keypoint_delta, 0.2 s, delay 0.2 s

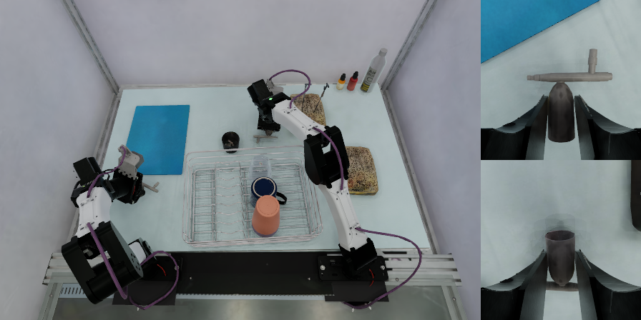R 86 915 683, 13 84 52, 98 -3 -20, 28. L -359 881 415, 31 73 61, 89 1 -45, 28. Camera 952, -2 86 51, 100 3 0

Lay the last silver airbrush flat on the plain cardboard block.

R595391465517493505489495509 L558382517499500496527502488
